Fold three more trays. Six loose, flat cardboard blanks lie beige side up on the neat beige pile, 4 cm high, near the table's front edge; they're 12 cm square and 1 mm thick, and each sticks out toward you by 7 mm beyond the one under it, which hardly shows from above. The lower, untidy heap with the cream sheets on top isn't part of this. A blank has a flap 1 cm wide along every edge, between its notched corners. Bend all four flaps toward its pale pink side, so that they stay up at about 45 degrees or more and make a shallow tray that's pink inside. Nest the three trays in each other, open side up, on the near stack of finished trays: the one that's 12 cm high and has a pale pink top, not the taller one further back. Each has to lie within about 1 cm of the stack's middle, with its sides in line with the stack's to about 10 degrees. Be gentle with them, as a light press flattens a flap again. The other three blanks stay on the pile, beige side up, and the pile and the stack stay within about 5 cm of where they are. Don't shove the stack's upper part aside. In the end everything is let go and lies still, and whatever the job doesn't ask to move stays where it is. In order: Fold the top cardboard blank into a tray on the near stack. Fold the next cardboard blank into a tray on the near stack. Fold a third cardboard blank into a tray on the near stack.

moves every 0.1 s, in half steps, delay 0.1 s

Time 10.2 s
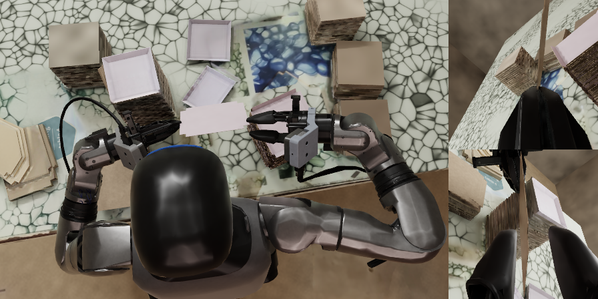C575 R509673307403523510491430571021e572658262 L481685313593500536526568432000e430704257

R477514500499500496479
R489510500499500496479
R497506499499500498492
R497504499
R498504501
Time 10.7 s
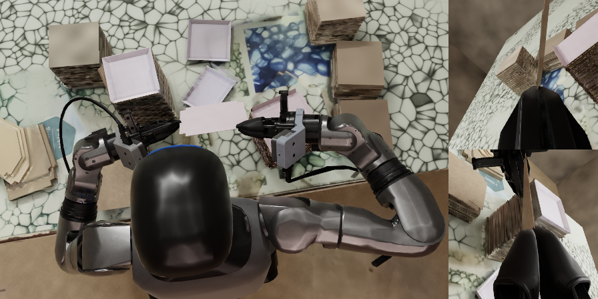C575 R505675307403524510490430571000e572658264 L480685313593500537527568432000e430704257

hold
R505502496495500498500 L506496498513502501500
R510500492490502497500 L510492498525504504500
R522494485479506495500 L523480500553506506500
R531492480470510494500 L534472500575508507500
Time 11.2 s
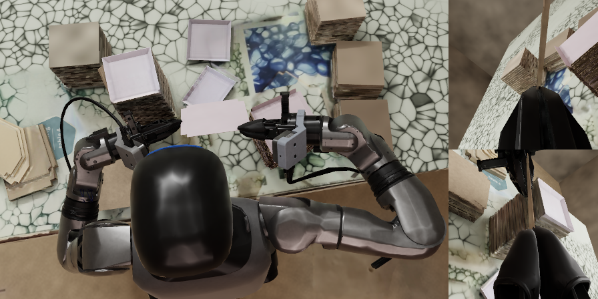C575 R506675306404525509489433573000e572658262 L481684313593499536525575439000e431705258

R537494480464510494500 L540468500588508508500
R538498482463510497500 L542468499590508507500
R530500489470508498500 L533476498570506506500
R521500492478506499500 L525486497551506505500
R509500497487502500521 L512494498527504503500
